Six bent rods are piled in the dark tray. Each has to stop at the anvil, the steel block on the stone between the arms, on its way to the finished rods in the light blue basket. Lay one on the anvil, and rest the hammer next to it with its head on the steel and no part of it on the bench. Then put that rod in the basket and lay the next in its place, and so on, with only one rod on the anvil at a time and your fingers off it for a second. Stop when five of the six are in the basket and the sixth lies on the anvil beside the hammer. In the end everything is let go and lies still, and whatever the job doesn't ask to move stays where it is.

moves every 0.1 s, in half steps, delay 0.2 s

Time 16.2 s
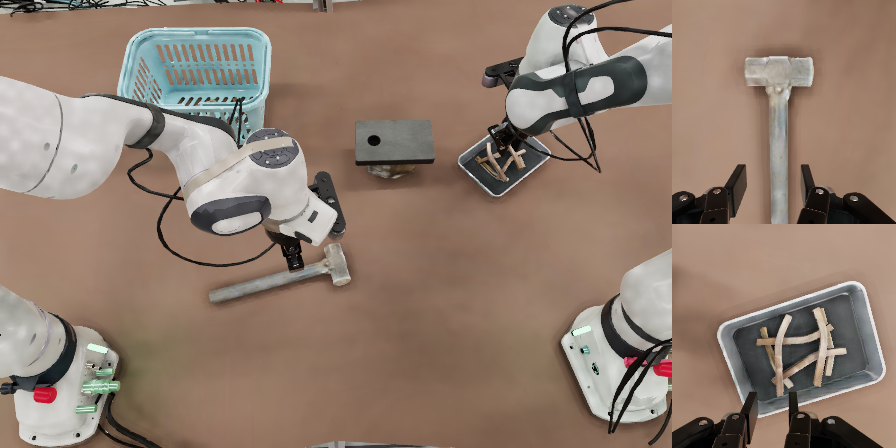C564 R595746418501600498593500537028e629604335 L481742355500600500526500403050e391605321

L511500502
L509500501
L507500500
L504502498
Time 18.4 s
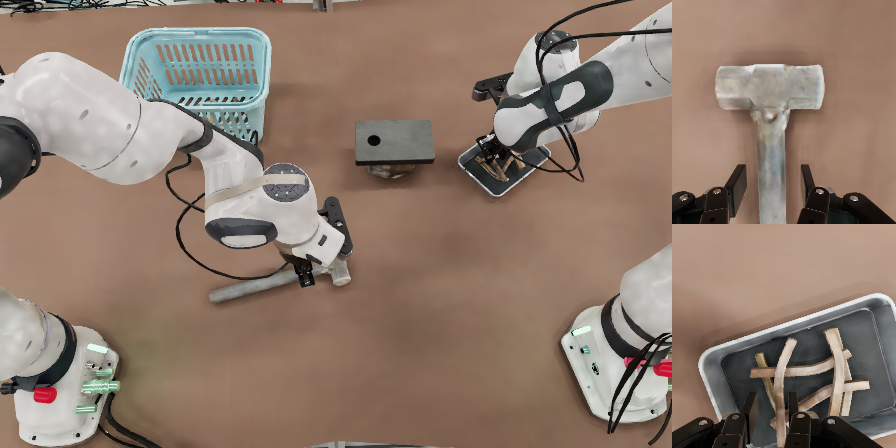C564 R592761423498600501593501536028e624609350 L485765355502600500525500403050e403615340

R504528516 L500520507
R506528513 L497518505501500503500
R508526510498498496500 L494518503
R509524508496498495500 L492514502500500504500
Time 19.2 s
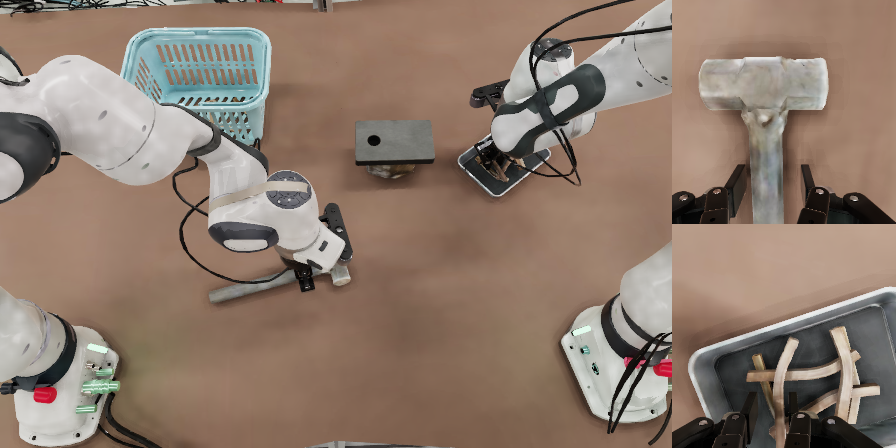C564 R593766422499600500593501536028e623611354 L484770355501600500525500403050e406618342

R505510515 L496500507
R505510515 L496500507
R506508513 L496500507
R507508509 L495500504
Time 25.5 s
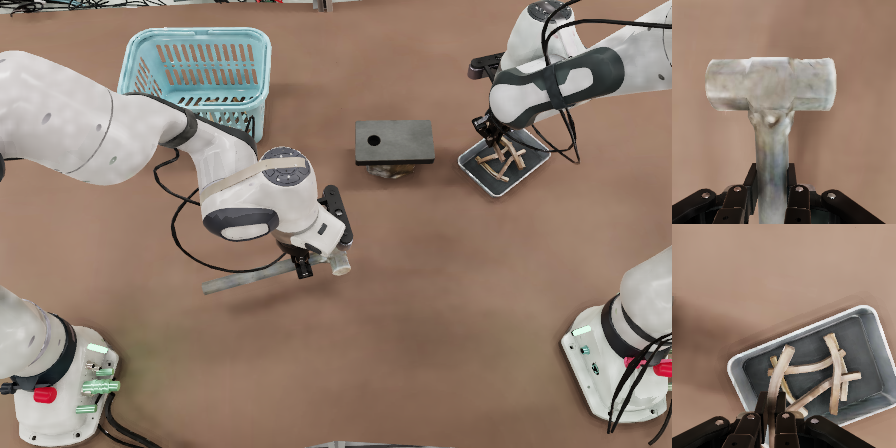C564 R585746426500600499597500524009e625606343 L484755356500600500526500403026e398610333

R425458505501554498491
R428464504501554498491
R427472506501554498491
R428480508501554498491
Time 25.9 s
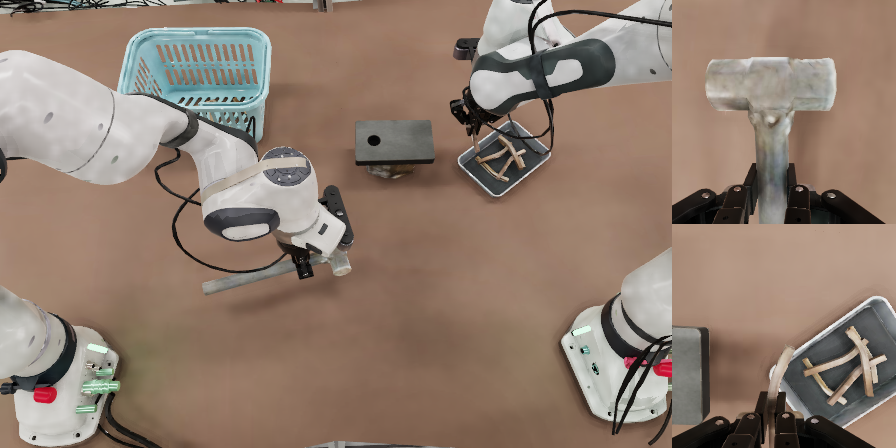C564 R573739427499600499600501500009e624606342 L484755356500600500526500403026e398611334

R426490512501554498491
R425496514499554497491
R425500516500554496491
R424502518500554496491
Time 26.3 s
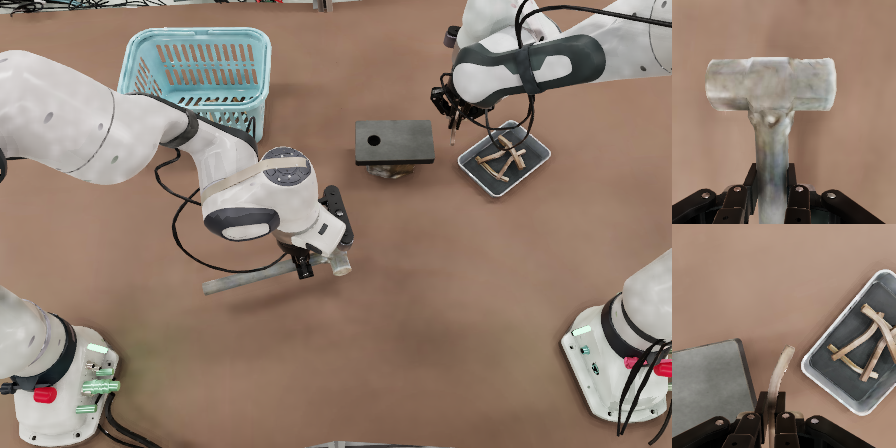C564 R563735427498600499597502477009e622607343 L484755356500600500526500403026e398611334

R424504518501554494491
R422504519501554494491
R420502518501554494491
R419502519500554496491
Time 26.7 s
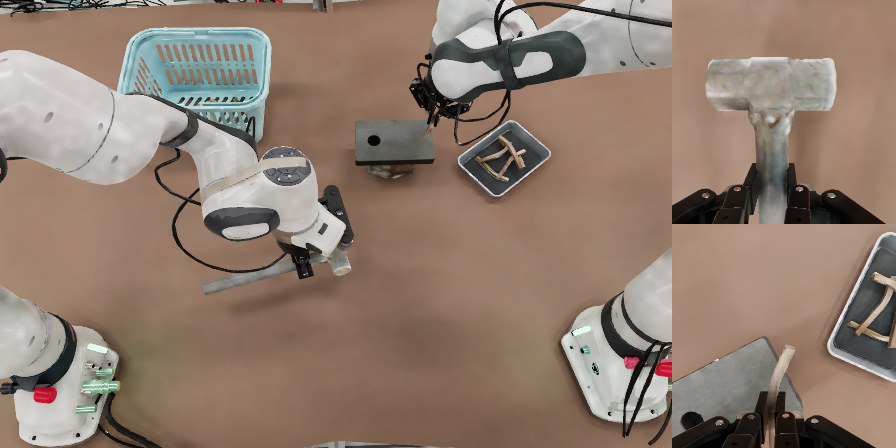C564 R550733429498600499587501450009e618609347 L484755356500600500526500404026e398611334

R418502521500552496491
R425504521501548494491
R437506521501540494491
R447506520503532495491
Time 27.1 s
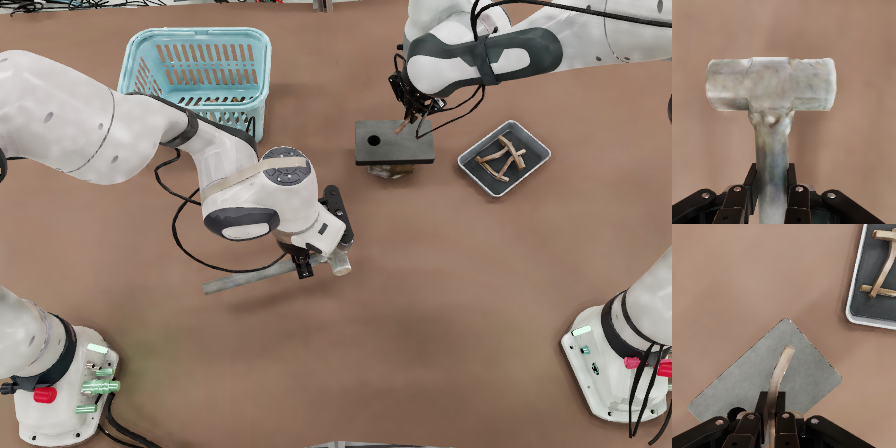C564 R539732430497600498574501432009e614612351 L484755356500600500526500404026e398611334

R457508518503528495491
R467508517504524493491
R473508514504520493491
R477508515504516493491
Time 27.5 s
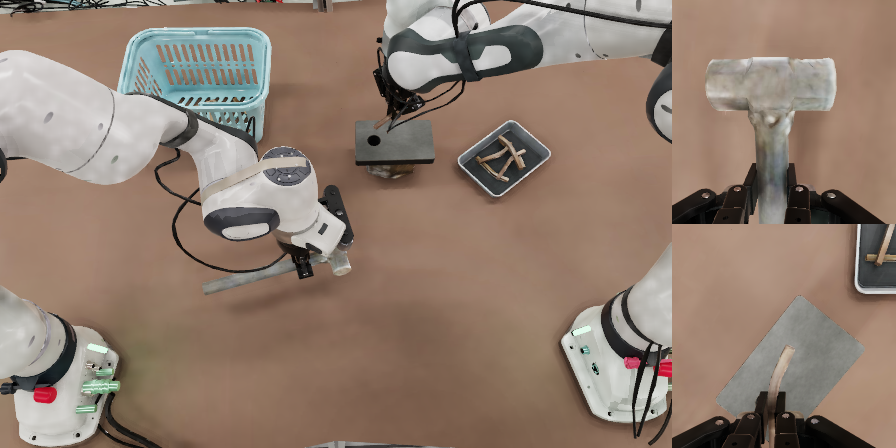C564 R531731431497600498563500422009e610615354 L484755356500600500526500404026e398611334

R481506512504516493491
R483506513504514493491
R481508512504514493491
R484508511504512493491
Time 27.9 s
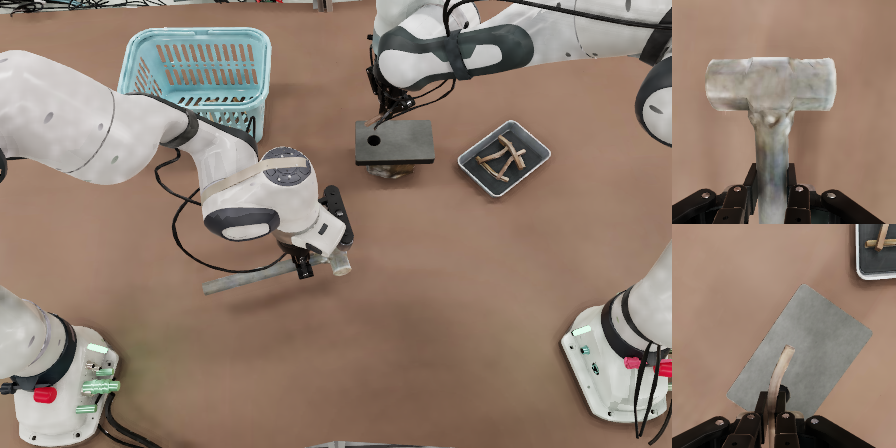C564 R527731432497600498558500418009e608616356 L484755356500600500526500403026e398611334

R491510511504510493491
R497510510504508493491
R501510510504506493491
R502510508504506493491
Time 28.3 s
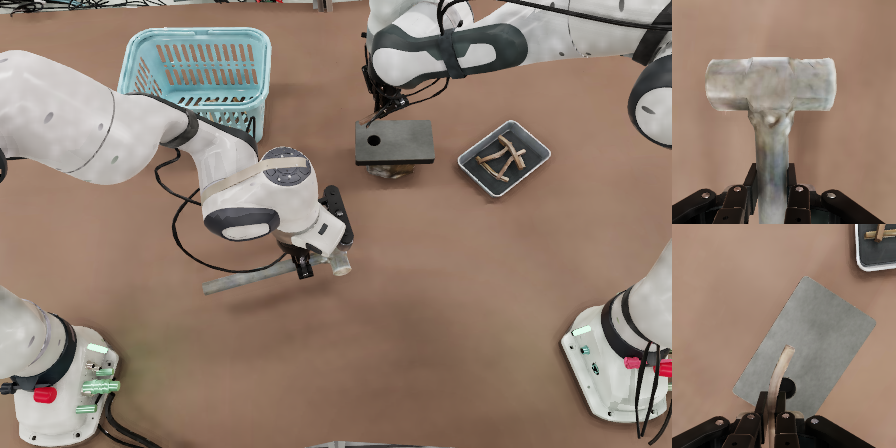C564 R525731432497600498555499416009e607617357 L484755356500600500526500403026e398611334

R499508506505504496491
R498506503
hold
hold
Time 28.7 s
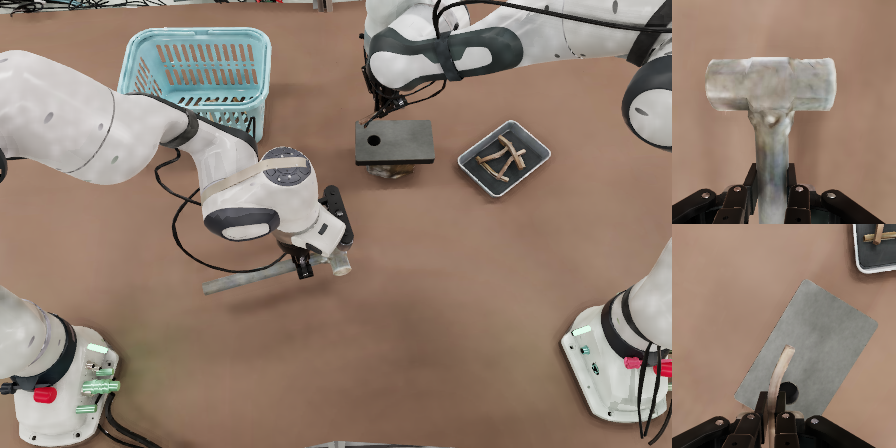C564 R525732433500600499553499415009e606618357 L484755356500600500526500403026e398611334

hold
hold
hold
hold
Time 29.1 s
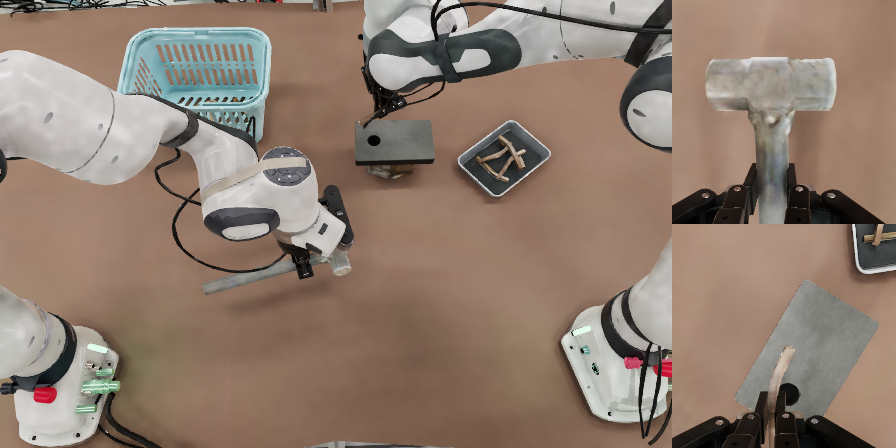C564 R525732433500600500552499415009e605618358 L484755356500600500526500403026e398611334

hold
R495520509
R489540519502500504491
R490558517
R494564515
R495560509
R497544505
R498532503
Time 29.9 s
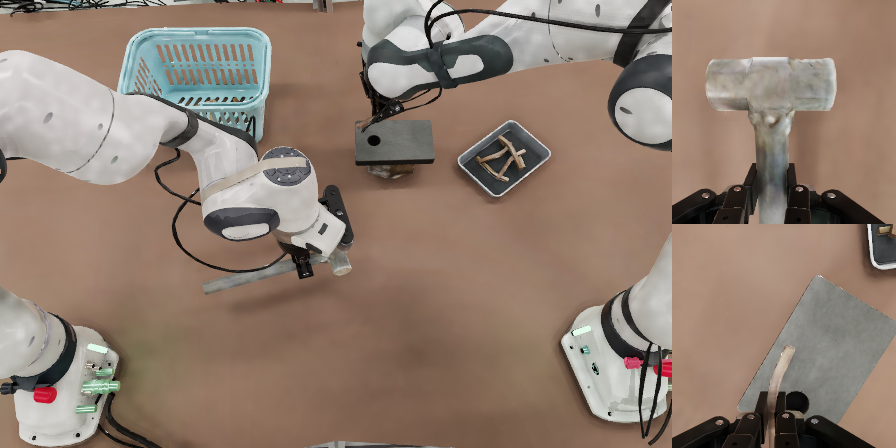C564 R524739435499600500552501415009e603621360 L484755356500600500526500403026e398611334

R498524503
R499522502
R499520502
R501520498
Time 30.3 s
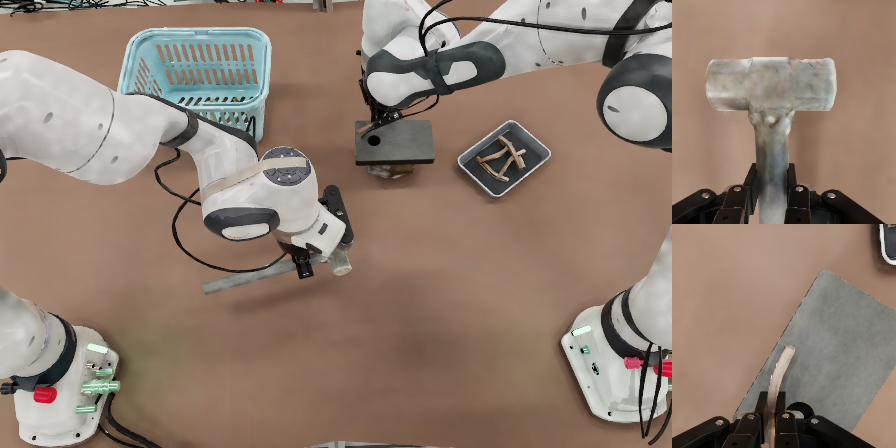C564 R524744435499600500553501415009e602623362 L484755356500600500526500403026e398611334

R506520494498500499491
R507518492
R506512494
R505508496
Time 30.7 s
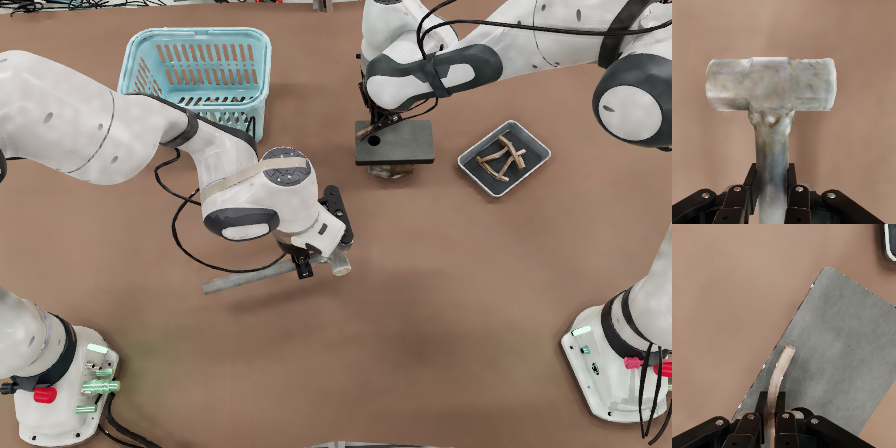C564 R524747435499600500553500415009e601624363 L484755356500600500526500403026e398611334

R505504496
R503502495
R503502495
R503502495
R503502495
R504502498
R504500498
hold
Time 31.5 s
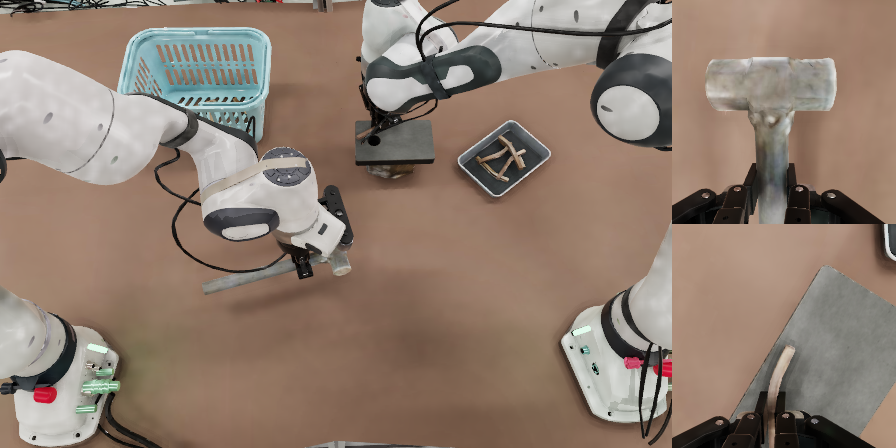C564 R524748435500600499553500415009e601624363 L484755356500600500526500403026e398611334

hold
hold
hold
hold
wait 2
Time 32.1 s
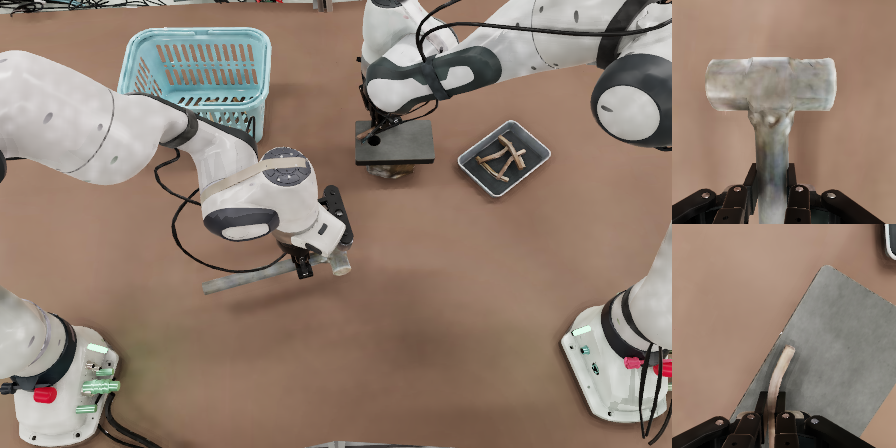C564 R524748435499600500553500415009e601624363 L484755356500600500526500403026e398611334

hold
hold
hold
hold
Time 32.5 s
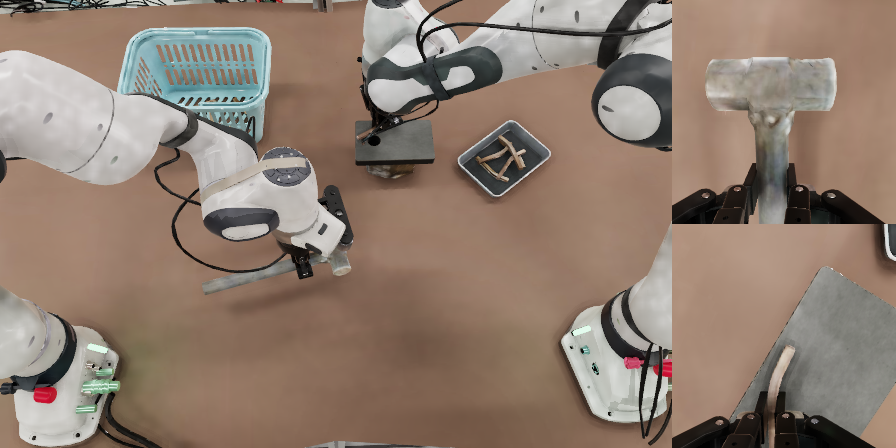C564 R524748435499600500553500415009e601624363 L484755356500600500526500403026e398611334

hold
R498500499500500500519
R498500499500500500519
R498500499500500500519
R498500499500500500509
hold
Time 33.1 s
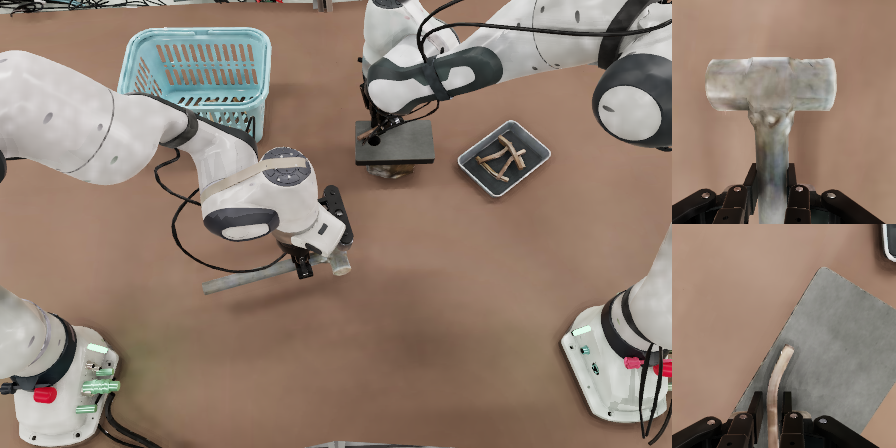C564 R525748435500600500553500415023e601624363 L484755356500600500526500403026e398611334

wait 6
R502470501
R504442500
R520434498
R537436492497496498500
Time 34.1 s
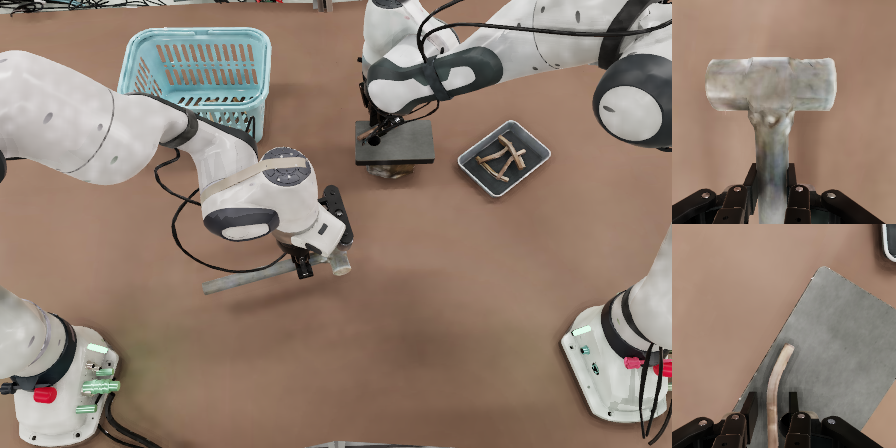C564 R524746435499600501553501415028e602623362 L484755356500600500526500403026e398611334

R561456487497486498500 L515488523
R577476483495476497500 L530474543
R588488480494472499500 L544462563
R591498479496468500500 L553456575
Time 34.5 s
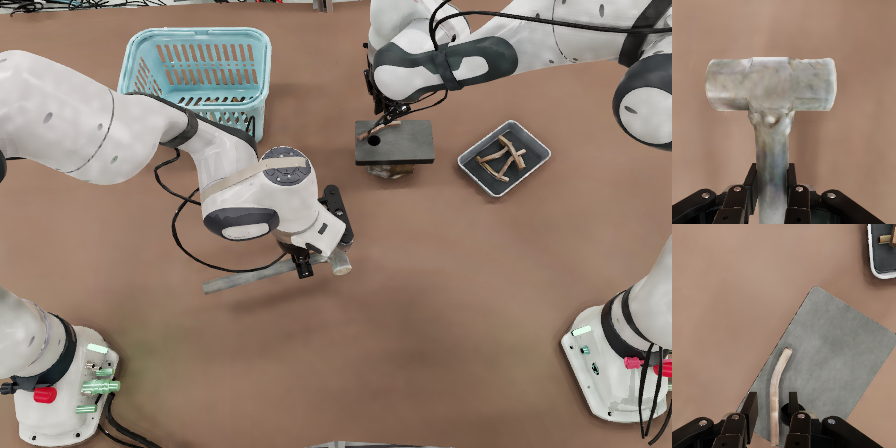C564 R529738435500600502556502417028e606618358 L485754357501600500527500404026e398611334

R590500481497464501500 L557456580
R586502481499462502500 L556462577496504502490
R580504482498460503500 L559470577494504503490
R577504483498460503500 L560476575494504503490
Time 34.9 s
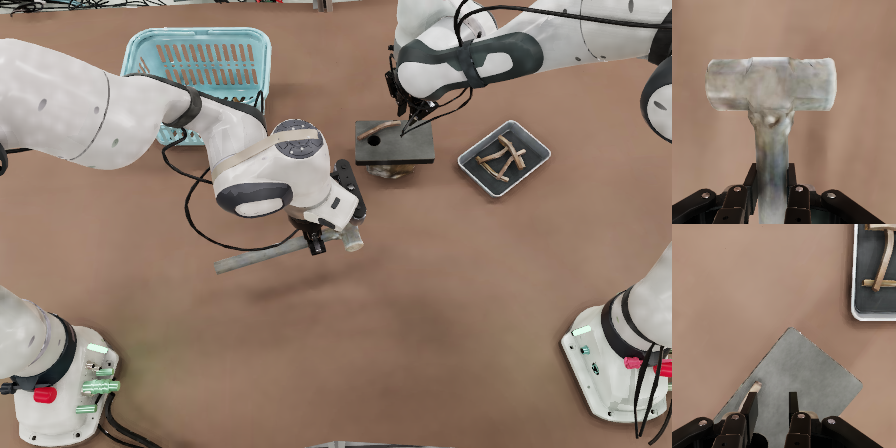C564 R543738434502600500568499426028e611614355 L492746368502600503528503404026e399611335

R574504485500460504500 L560478575492504505490
R571504486500460504500 L562482576491506504490
R569504485500458504500 L564486580491506504490
R568504487501460503500 L564490580491504504490
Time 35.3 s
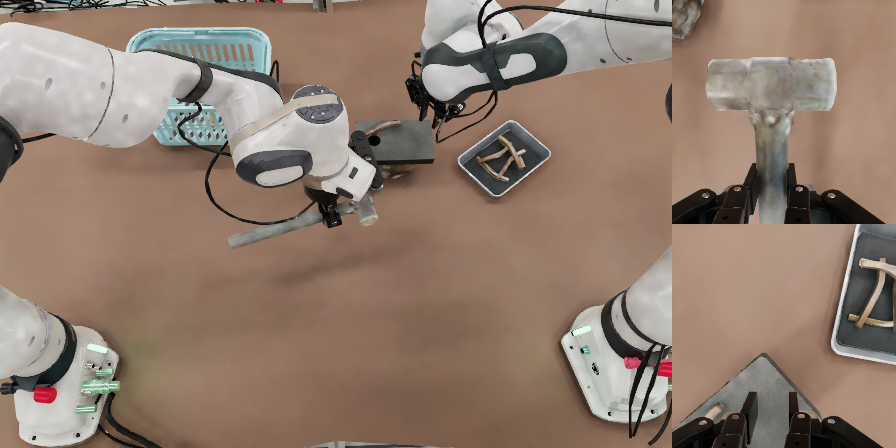C564 R553739432502600499578498438028e616611351 L498740378502600504529504404026e400613339

R567504489501460503500 L565496583491504504490
R567504489501460503500 L568502582491504504490
R566504490500460504500 L570506583494506503490
R568504491500460504500 L571512584494506503490
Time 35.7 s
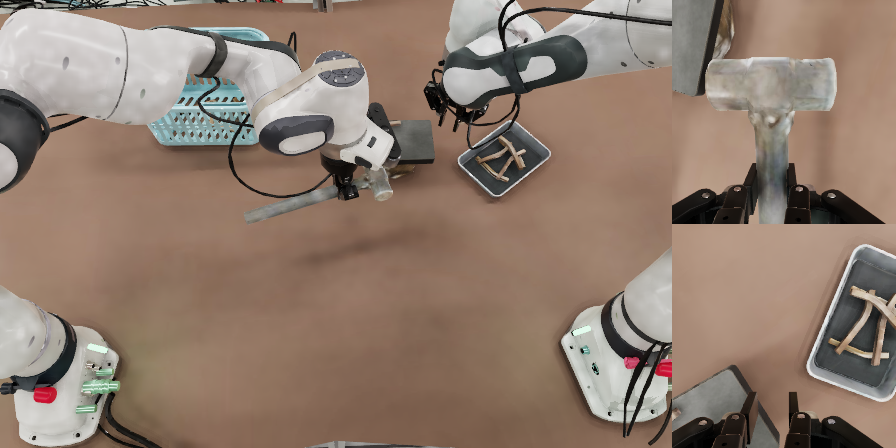C564 R564740430502600499588498453028e620609348 L506736389501600504529503404026e404618345

R570504492501458503500 L571516584491504504490
R569504494502460504500 L570518583491504504490
R570504492502458504500 L569524585491504504490
R571504493502458504500 L569530587491504504490
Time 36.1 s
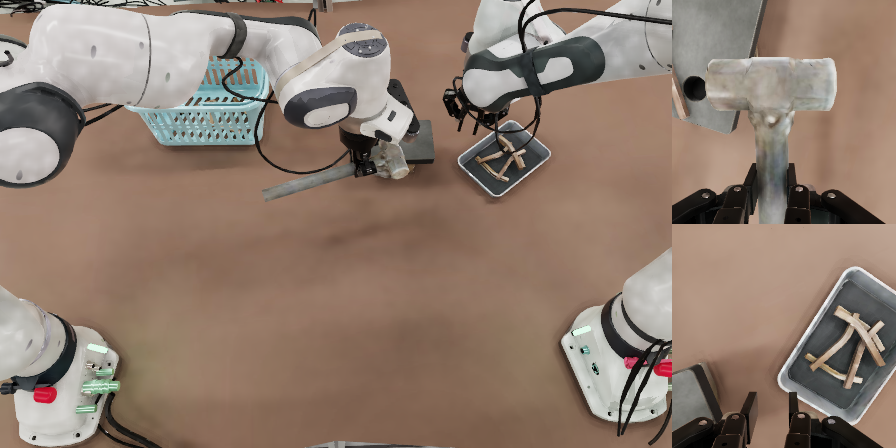C564 R576742429502600498596498473028e623607345 L515733402502600504529503404026e411627352

R570504495502460504500 L565534583492504505490
R577504495502458504500 L558542574494506503490
R585506494501456503500 L551550563494506503490
R575504495502460501500 L539550548492506502490
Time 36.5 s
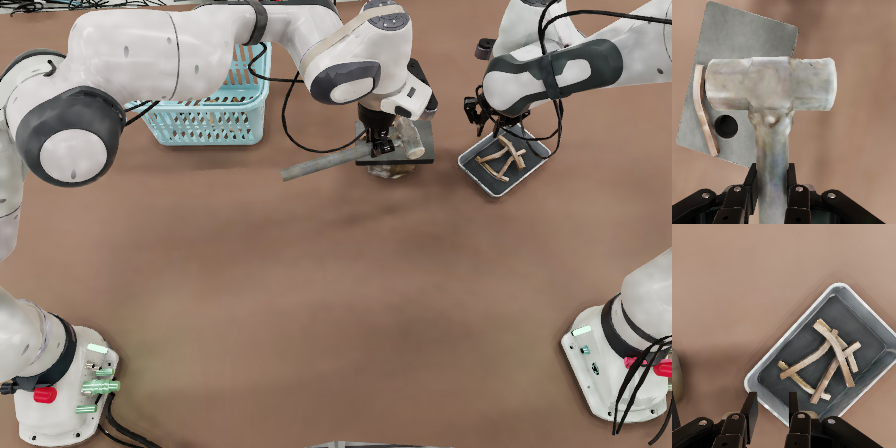C564 R587743427501600498600499491028e626606342 L524734413501600504530503405026e418638357

R575504495503464502500 L528550535492504502490
R568504496503466502500 L518548525494504503490
R563502495503468502500 L510544518495504501490
R557502499502472504500 L506540513496506502490
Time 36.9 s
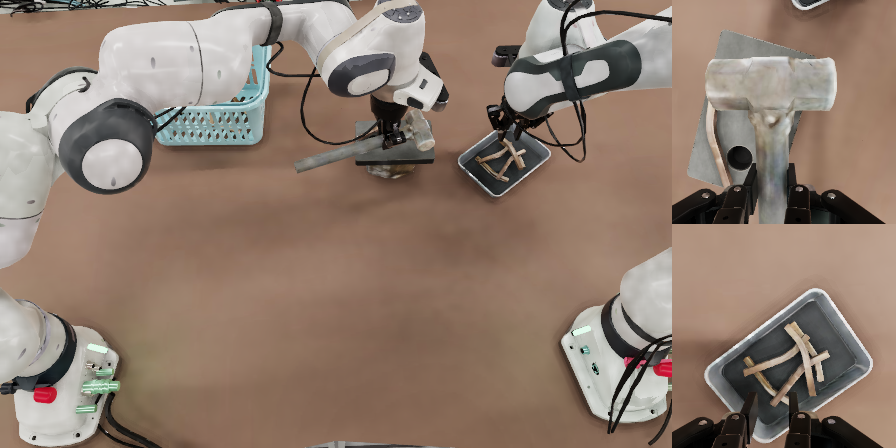C564 R597745426502600498600499507028e628605340 L528737418502600503530503405026e423646359

R546500501502476504500 L503538511496506502490
R529498506503484502500 L503532511496506502490
R515496506503488502500 L501538510495506501490
R505494508503492502500 L501542510495506501490
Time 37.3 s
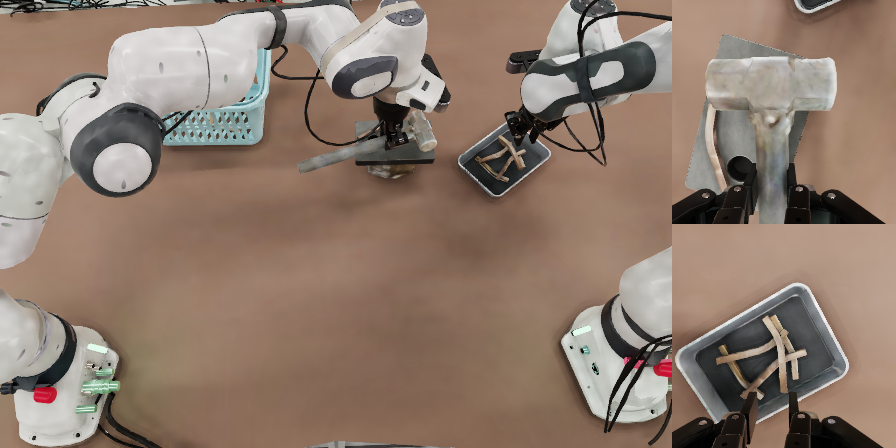C564 R606746424501600498598499518028e630604338 L530740420502600504530503405026e425649360

R503494511503492502500 L499548509495506501490
R503494511503494502500 L500550507496506502490
R503494511503494502500 L499548506495506504490
R502496508 L496546502495506504490
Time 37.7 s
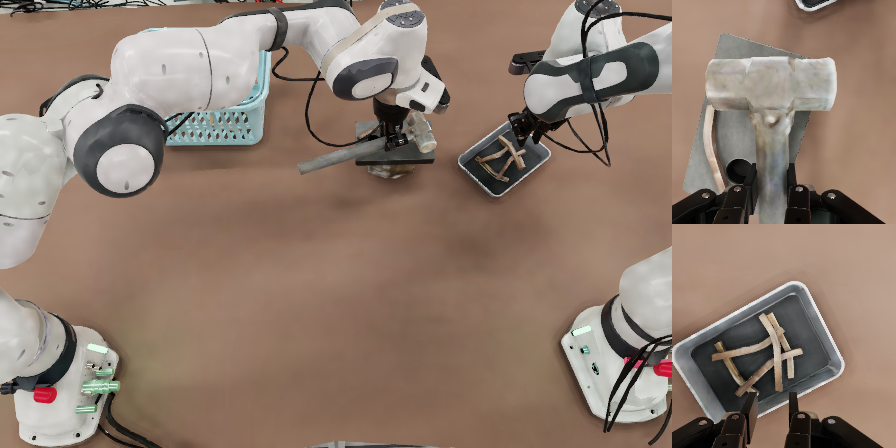C564 R607746424501600498598499520028e631604337 L530741420502600503530502405026e425650360

R501498505 L495542501494506503490
L494536503494504503490
L495532504494504503490
R496500500 L495528504495504501490
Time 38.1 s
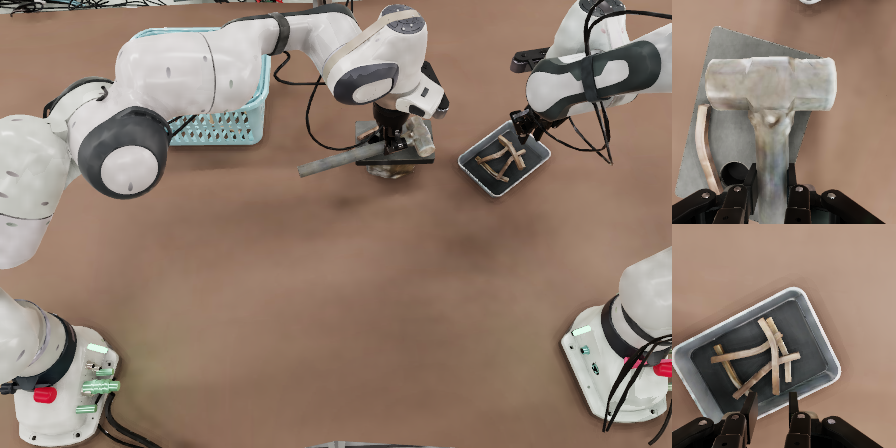C564 R608745426500600500598500522028e631604337 L529744419501600503529502404026e425651361

L495526504495504501490
L495526504495504501490
L495526504495504501490
L498524503495504501490
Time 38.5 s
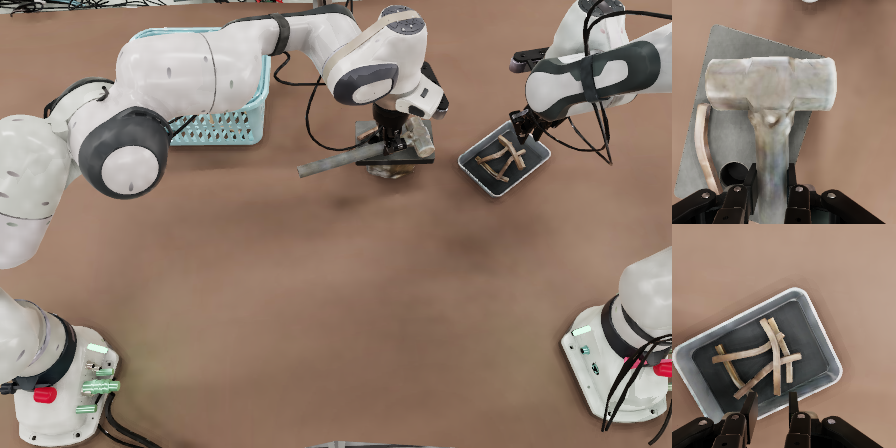C564 R607745425500600500597500522028e631604337 L529745419501600503529502404026e426652361

L499520502495504501490
L500510500
L499506497
L499506495
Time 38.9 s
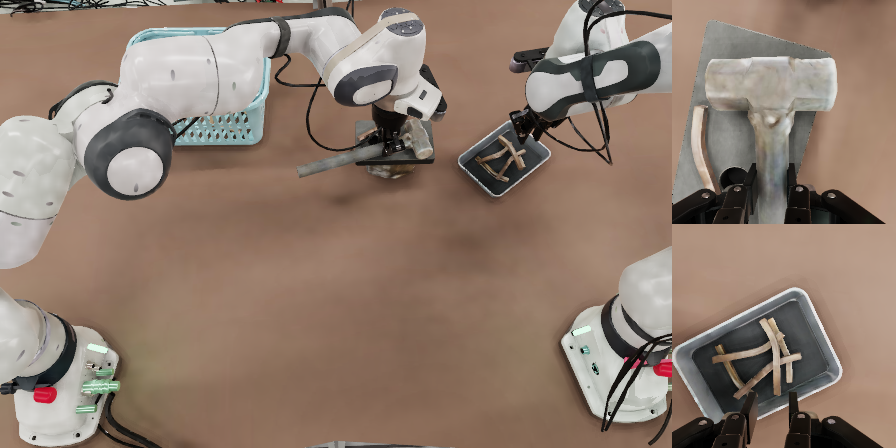C564 R607745425500600500597500522028e631604337 L529747421500600501527501404026e426654361

L500506493
L500506493
L500506493
L500506493497500501520
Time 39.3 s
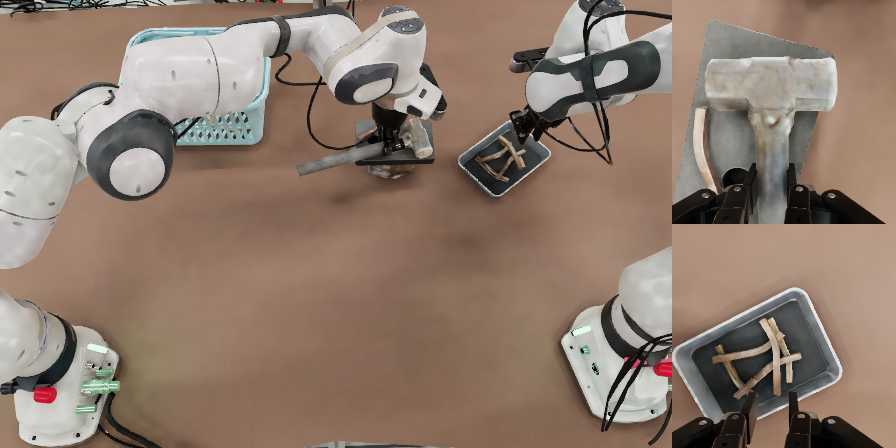C564 R607745425500600500597500522028e631604337 L529747421500600501527501404026e426655362

L500506493497500501520
L500506493500500500520
L499508495500500500513
L496512495
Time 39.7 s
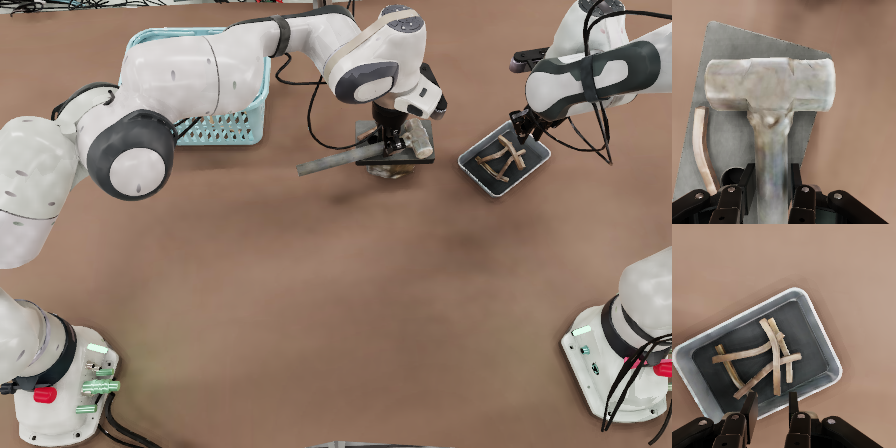C564 R607745425500600500597500522028e631604337 L529747421500600500527500404038e426655362

L495512497
L495510497
L496508500
L498504503
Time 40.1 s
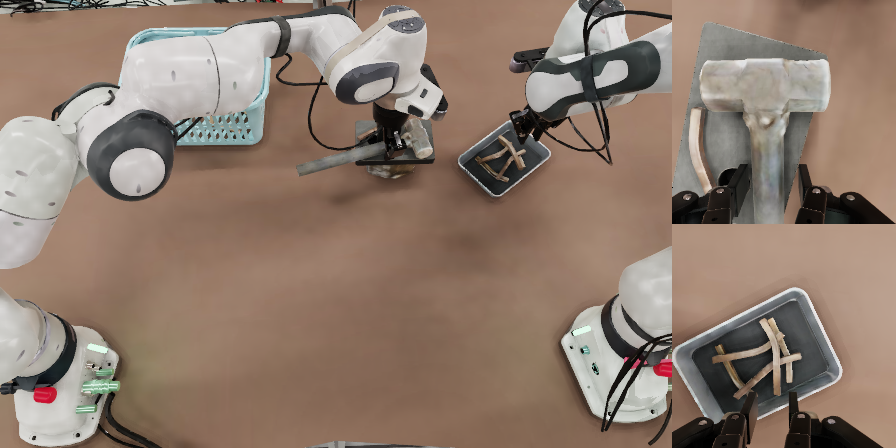C564 R607745425500600500597500522028e631604337 L529747420500600500527500404046e427655362

L500502504
L499500506
L499500506
L497466505
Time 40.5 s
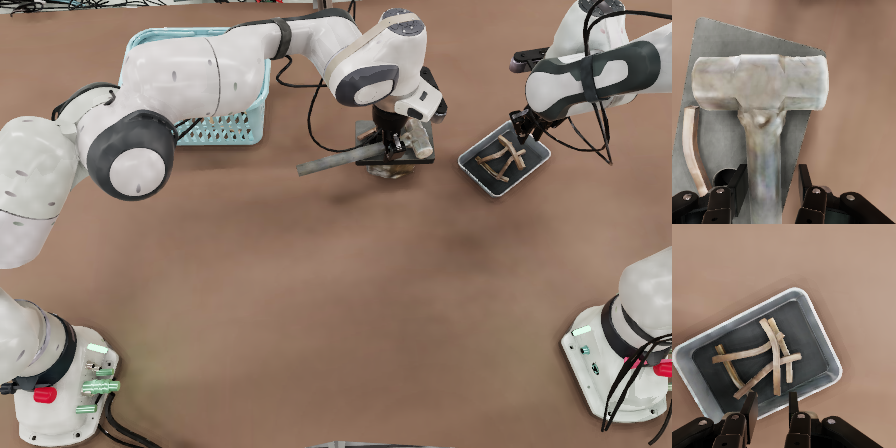C564 R607745425500600500597500522028e631604337 L529748419500600500527500404046e426655362

L498432503
L497422505502496501482
L494420506499494502482
L489432514499488502484
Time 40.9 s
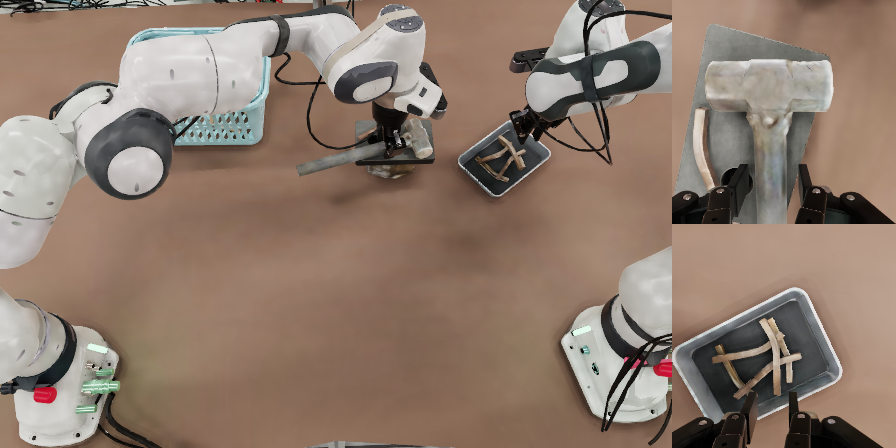C564 R607745425500600500598500522028e631604337 L529745421501600501527501404045e426654361

L487442522497480501494
L482454534497474501500
L479462539497472501500
L483470532497476501500
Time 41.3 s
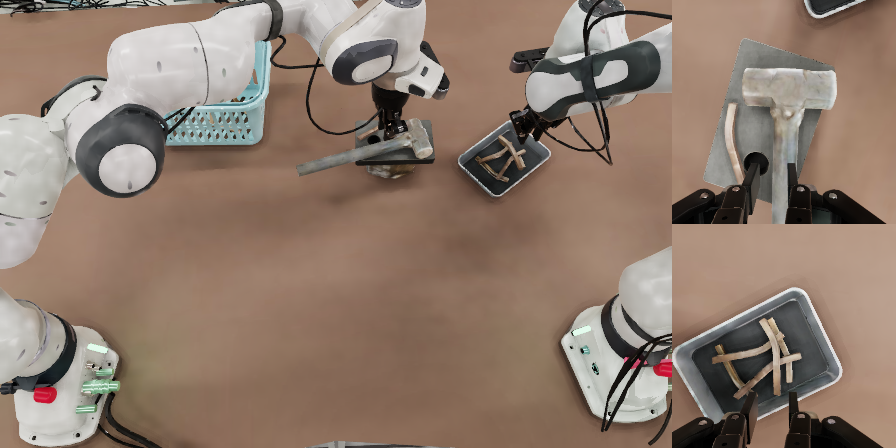C564 R607745425500600500598500522028e631604337 L528734425502600502534501406028e425651361

L488476528497480501500
L492482521497482501500
L493486519497484501500
L497490517497486501500
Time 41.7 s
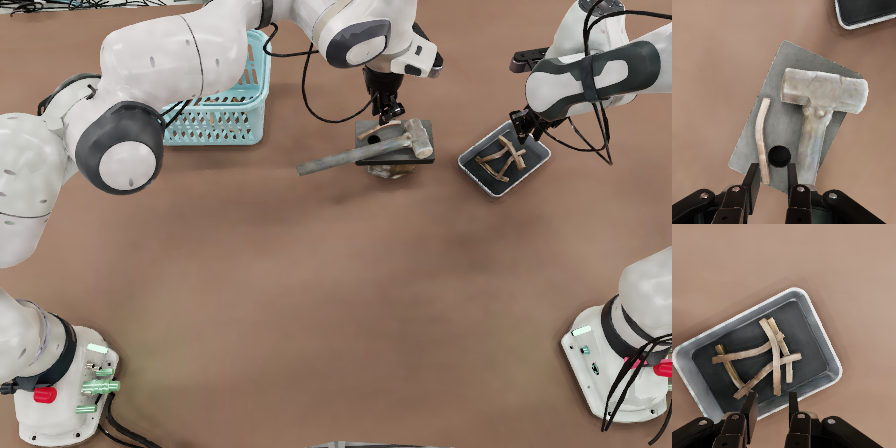C564 R607745425500600500598500522028e631604337 L526731430503600503543501410028e424651362

L498492515497488501500
L498494515497488501500
L498494515497488501500
L499494513497490501500
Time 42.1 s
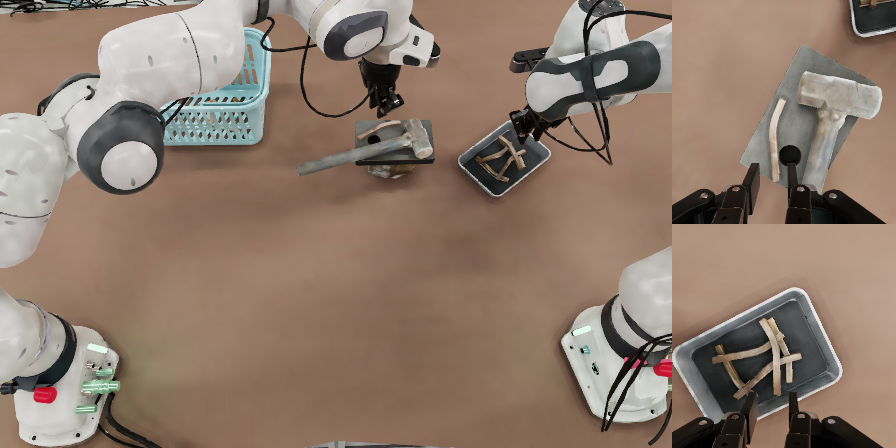C564 R607745425500600500598500522028e631604337 L524729433503600504548502412028e424651362

L500496507496492500500
L502498504496494500500
L503500499496496500500
hold
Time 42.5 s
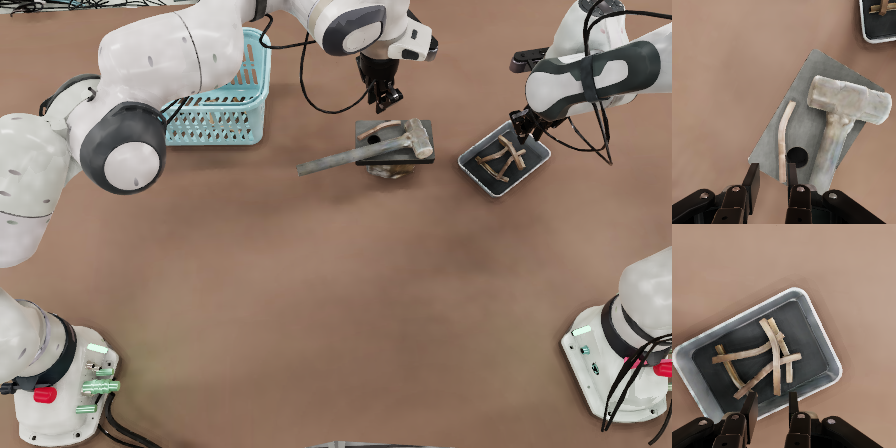C564 R607745425500600500598500522028e631604337 L524728435503600504551502414028e424652363

hold
L502498497
L504498498
L505498499
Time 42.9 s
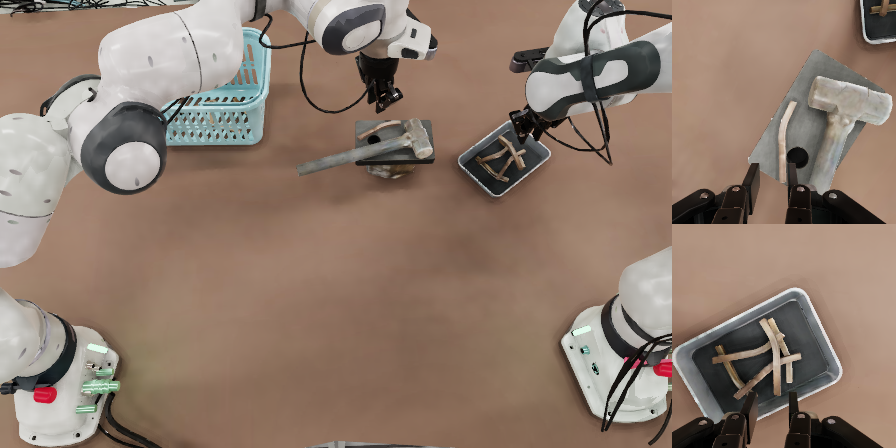C564 R607745426500600500598500522028e631604337 L524728436503600503551501414028e424653363

L506500497
L505500496
L504500498
hold
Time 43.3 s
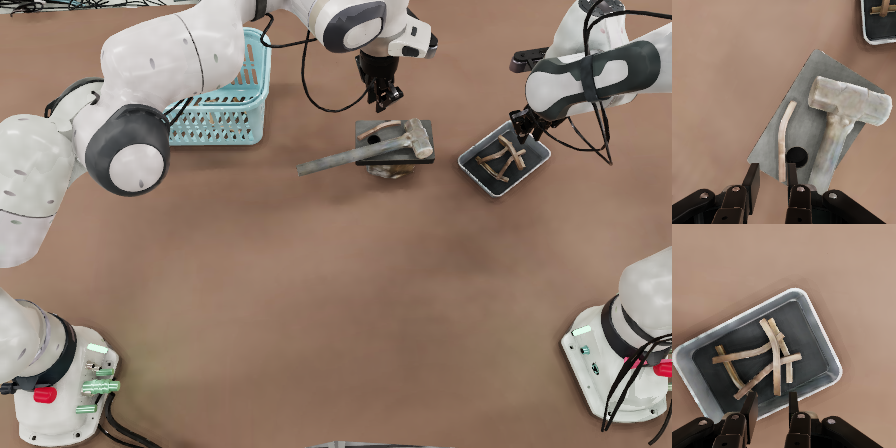C564 R607745426500600500598500522028e631604337 L524728436503600502552500415028e425654363

hold
hold
hold
hold
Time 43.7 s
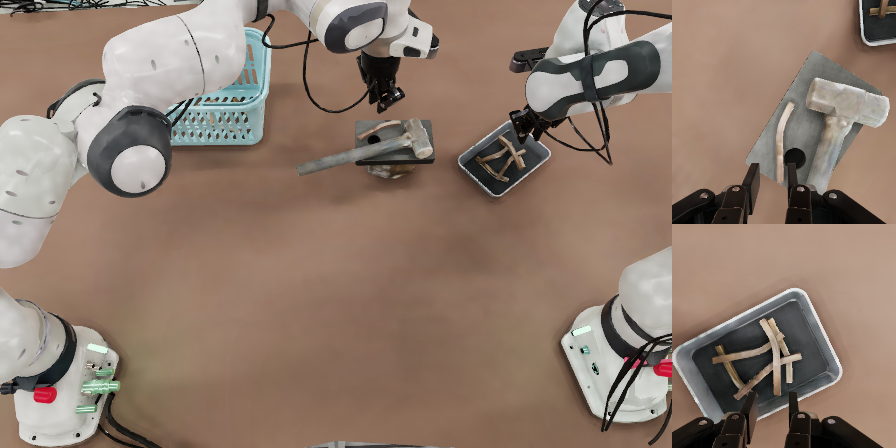C564 R607745426500600500598500522028e630605339 L524729435503600502552500415028e425655363

R496526514 L503524502503500499500
R493552528502498501500 L510548506504502498500
R490572541503496499500 L517566507506502494500
R492584537 L516576509506502494500
R494582529 L508574510506502497500
R497572524 L501562510505502499500
R499558521 L497550512507500500500
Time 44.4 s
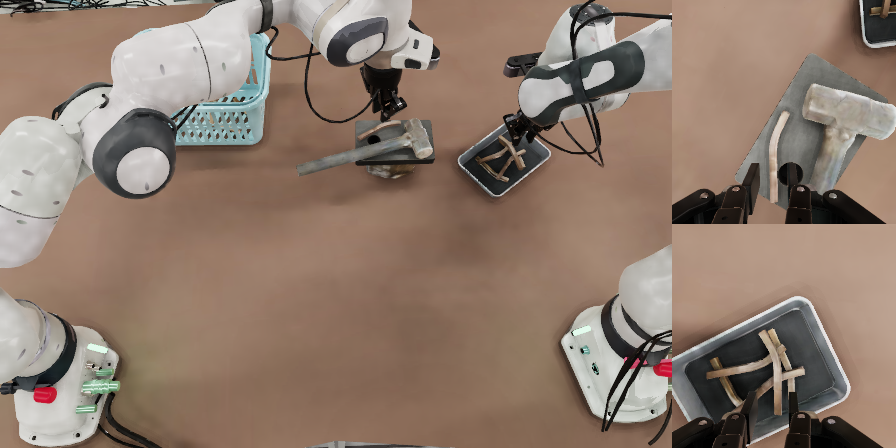C564 R606754429500600500597500523028e629607346 L527738435506600502552499414028e426658364

R500538516 L495530513507500500500
R501532514 L492524514507500500500
R502528513 L492522514507502500500
R501526510 L492522514506502501500
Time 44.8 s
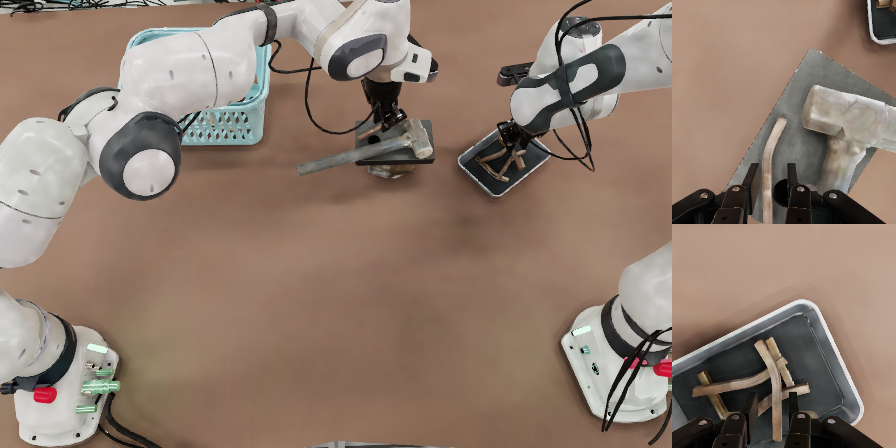C564 R605761430500600500597500523028e627610353 L528745435506600501552498414028e426660364

R502526508 L492524514508502502500
R505526503 L489522510508502502500
R505524499500498500500 L488520509507502504500
R506522497 L486518508505502503500
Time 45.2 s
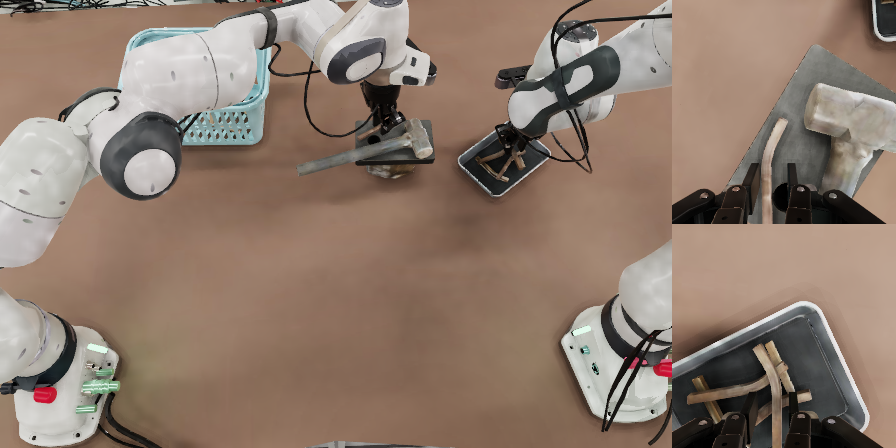C564 R605764431500600500597500523028e626611356 L527747435506600501552498415028e426661365

R505518499 L488514509505502503500
R506512501 L489510510507502504500
R505510503 L489510510507502504500
R505508503 L489510510507502504500
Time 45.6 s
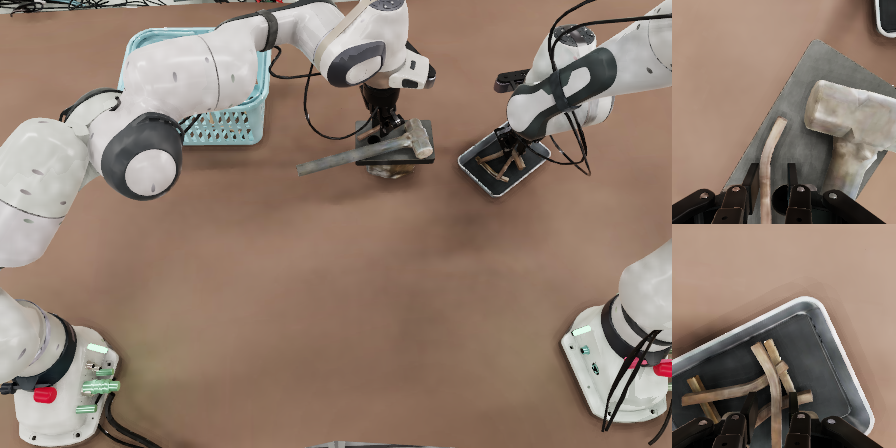C564 R605766430500600499597500523028e626612357 L527748434506600501552498414028e426661365

R505508503 L489510510507502504500
R505508503 L489510510507502504500
R506506501 L489510510505500503500
R506506501 L489510510505500503500
